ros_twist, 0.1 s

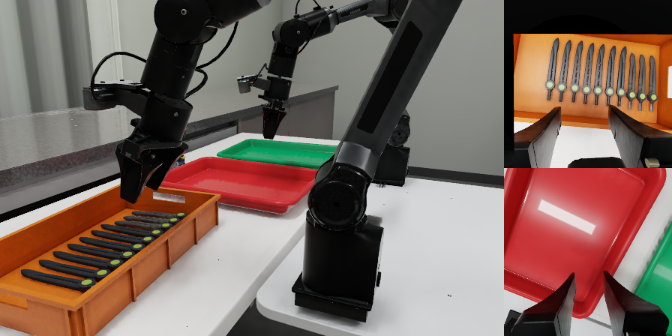R 249 -111 126, 16 8 -98, 43 -90 0, 31. L 257 330 127, 38 7 -92, 19 -98 0, 60. Camera -89 745 293, 39 -88 -27, -91 -41 0

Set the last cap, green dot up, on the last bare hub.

right_twist: {linear: {x: 0.000, y: 0.000, z: 0.000}, angular: {x: 0.00, y: 0.00, z: 0.00}}
right_gripper: {position: 0.031}
left_twist: {linear: {x: -0.014, y: -0.027, z: -0.006}, angular: {x: 0.03, y: -0.03, z: -0.28}}
left_gripper: {position: 0.060}
